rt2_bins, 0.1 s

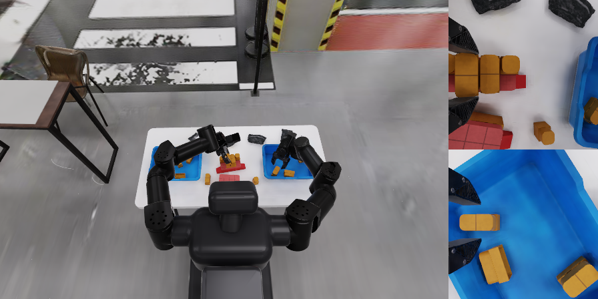R 502 -302 92, 1 0 -100, -51 -86 0, 46. L 532 3 135, 6 -31 -95, -99 -17 -1, 56. Camera -197 2 1437, 52 2 -86, 0 -100 -2

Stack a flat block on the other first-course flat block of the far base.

0 128 128 128 128 128 128 140 128 128 127 128 128 128 219
